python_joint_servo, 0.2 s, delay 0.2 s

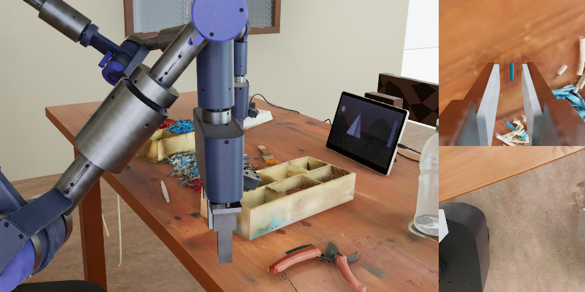R joints 119 -68 -67 -105 13 139 -4, 425 -480 111, 3 1 -100, -2 -100 -1, 90. L joints 35 85 -54 -58 -34 102 -36, 595 228 25, -1 -1 -100, -14 -99 1, 15. Camera 312 -1129 452, 16 94 -30, 99 -17 1
right.servo_j([2.081, -1.194, -1.166, -1.837, 0.228, 2.420, -0.073])
right.gripper.move(0.090)
left.servo_j([0.617, 1.484, -0.945, -1.019, -0.601, 1.785, -0.632])
left.gripper.move(0.015)

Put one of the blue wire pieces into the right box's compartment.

right.servo_j([2.080, -1.198, -1.169, -1.839, 0.227, 2.419, -0.070])
left.servo_j([0.620, 1.484, -0.943, -1.012, -0.601, 1.777, -0.626])
